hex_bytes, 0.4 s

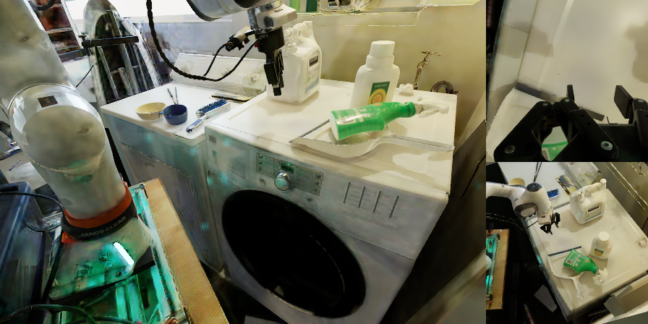R 93 228 710, 20 98 3, 28 -9 96, 51. Camera 441, -4 57 82, 100 7 0

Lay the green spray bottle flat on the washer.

51376E80580979C8BC58D
